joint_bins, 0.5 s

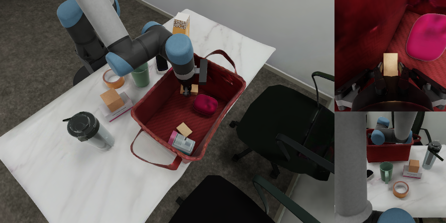R joints -186 -65 112 -138 -72 -40, 567 148 33, 4 31 -95, 56 -79 -23, 51. Camera 770 -222 603, -31 33 -89, 74 67 -1

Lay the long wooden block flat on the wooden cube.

128 128 128 128 128 128 32
